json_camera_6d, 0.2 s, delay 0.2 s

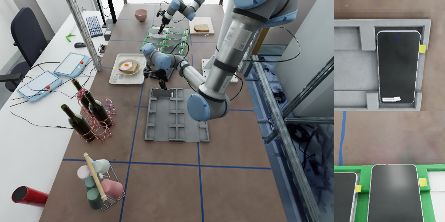R -71 -781 1716, -46 44 77, 20 -80 57, 76. L -3 -181 1227, 33 55 77, 4 -82 57, 88. Camera 995, -1 -58 -82
{"right": {"position": [-0.071, -0.781, 1.716], "rotation": [-0.862, -0.422, -0.280, 0.203, -0.795, 0.571], "gripper": 0.076}, "left": {"position": [-0.003, -0.181, 1.227], "rotation": [-0.943, 0.158, 0.294, 0.041, -0.819, 0.572], "gripper": 0.088}}

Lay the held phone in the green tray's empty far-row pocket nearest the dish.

{"right": {"position": [-0.071, -0.776, 1.722], "rotation": [-0.863, -0.421, -0.281, 0.202, -0.795, 0.572], "gripper": 0.035}, "left": {"position": [-0.013, -0.173, 1.240], "rotation": [-0.943, 0.158, 0.293, 0.041, -0.819, 0.573], "gripper": 0.088}}
